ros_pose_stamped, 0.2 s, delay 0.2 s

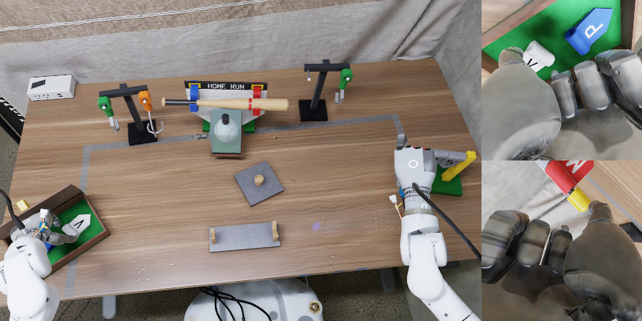R 535 -420 180, 56 -50 -66, -68 19 -71, 46, tips -53 -132 241, -49 -188 241, -21 -138 141, 0 -139 138, 20 -145 131. L 469 501 64, -4 -6 -100, 69 72 -8, 55, tips -58 128 237, -56 194 237, -21 140 139, 0 142 135, 20 148 127. Camera 115 69 1030, 47 -6 -88, -13 -99 0
right_pose: {position: {x: 0.5346, y: -0.4196, z: 0.1803}, orientation: {x: -0.498, y: 0.763, z: -0.399, w: 0.106}}
right_gripper: {position: 0.0456}
right_thumb: {thumb_x: -0.0535, thumb_y: -0.1324, thumb_z: 0.2408}
right_index: {index_x: -0.0494, index_y: -0.1877, index_z: 0.2408}
right_middle: {middle_x: -0.0206, middle_y: -0.1377, middle_z: 0.1409}
right_ring: {ring_x: 0.0003, ring_y: -0.1391, ring_z: 0.1379}
right_little: {little_x: 0.0200, little_y: -0.1450, little_z: 0.1307}
left_pose: {position: {x: 0.4691, y: 0.5006, z: 0.0642}, orientation: {x: -0.372, y: -0.927, z: 0.038, w: 0.009}}
left_gripper: {position: 0.0552}
left_thumb: {thumb_x: -0.0576, thumb_y: 0.1284, thumb_z: 0.2369}
left_index: {index_x: -0.0558, index_y: 0.1941, index_z: 0.2371}
left_middle: {middle_x: -0.0205, middle_y: 0.1399, middle_z: 0.1394}
left_ring: {ring_x: 0.0003, ring_y: 0.1417, ring_z: 0.1355}
left_little: {little_x: 0.0195, little_y: 0.1478, little_z: 0.1271}

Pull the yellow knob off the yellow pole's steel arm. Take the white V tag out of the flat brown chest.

right_pose: {position: {x: 0.5538, y: -0.4371, z: 0.1534}, orientation: {x: -0.496, y: 0.767, z: -0.397, w: 0.097}}
right_gripper: {position: 0.0489}
right_thumb: {thumb_x: -0.0534, thumb_y: -0.1327, thumb_z: 0.2407}
right_index: {index_x: -0.0493, index_y: -0.1873, index_z: 0.2408}
left_pose: {position: {x: 0.4808, y: 0.5050, z: 0.0275}, orientation: {x: -0.373, y: -0.927, z: 0.041, w: 0.011}}
left_gripper: {position: 0.0577}
left_thumb: {thumb_x: -0.0574, thumb_y: 0.1288, thumb_z: 0.2369}
left_index: {index_x: -0.0556, index_y: 0.1936, index_z: 0.2371}
left_middle: {middle_x: -0.0206, middle_y: 0.1400, middle_z: 0.1394}
